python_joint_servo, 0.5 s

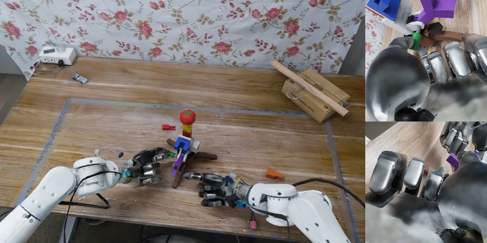R joints -64 -42 -11 -123 71 -57 -11, 412 -25 111, 31 95 0, -28 9 96, 31, tips 30 -138 246, 30 -179 245, 29 -143 144, 51 -138 138, 63 -148 117. L joints 53 40 24 -112 -102 39 46, 501 40 95, 44 -90 -2, 3 3 -100, 12, tips -38 159 226, -39 182 227, -14 157 133, 6 159 130, 23 168 117. Camera 36 -36 891, 60 4 -80, 6 -100 0
right.servo_j([-1.123, -0.729, -0.192, -2.154, 1.232, -1.002, -0.193])
right.gripper.move(0.031)
right.move_thumb(0.030, -0.138, 0.246)
right.move_index(0.030, -0.179, 0.245)
right.move_middle(0.029, -0.143, 0.144)
right.move_ring(0.051, -0.138, 0.138)
right.move_little(0.063, -0.148, 0.117)
left.servo_j([0.931, 0.700, 0.418, -1.953, -1.779, 0.676, 0.794])
left.gripper.move(0.012)
left.move_thumb(-0.038, 0.159, 0.226)
left.move_index(-0.039, 0.182, 0.227)
left.move_middle(-0.014, 0.157, 0.133)
left.move_ring(0.006, 0.159, 0.130)
left.move_little(0.023, 0.168, 0.117)

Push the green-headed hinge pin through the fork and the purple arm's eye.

right.servo_j([-1.190, -0.797, -0.147, -2.193, 1.144, -0.906, -0.117])
right.gripper.move(0.038)
right.move_thumb(0.030, -0.137, 0.246)
right.move_index(0.030, -0.180, 0.245)
left.gripper.move(0.000)
left.move_thumb(-0.038, 0.158, 0.226)
left.move_index(-0.039, 0.181, 0.227)
